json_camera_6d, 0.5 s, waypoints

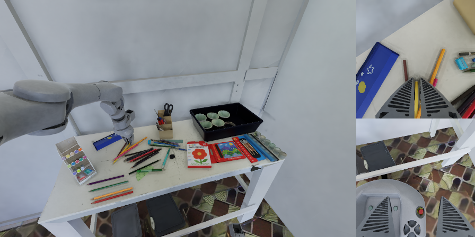R 241 637 697, -2 62 78, 100 0 2, 119. L -294 146 874, -4 64 76, 94 28 -18, 13. Base. Camera 647, -1 -81 -59
{"right": {"position": [0.241, 0.637, 0.697], "rotation": [-0.012, -0.781, 0.625, 1.000, 0.001, 0.020], "gripper": 0.119}, "left": {"position": [-0.294, 0.146, 0.874], "rotation": [0.331, -0.712, 0.619, 0.943, 0.279, -0.183], "gripper": 0.013}, "base": [0.000, 0.000, 0.000]}

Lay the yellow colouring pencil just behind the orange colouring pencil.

{"right": {"position": [0.241, 0.637, 0.697], "rotation": [-0.012, -0.780, 0.625, 1.000, 0.001, 0.020], "gripper": 0.119}, "left": {"position": [-0.302, 0.155, 0.861], "rotation": [0.329, -0.712, 0.621, 0.944, 0.277, -0.182], "gripper": 0.012}, "base": [0.000, 0.000, 0.000]}
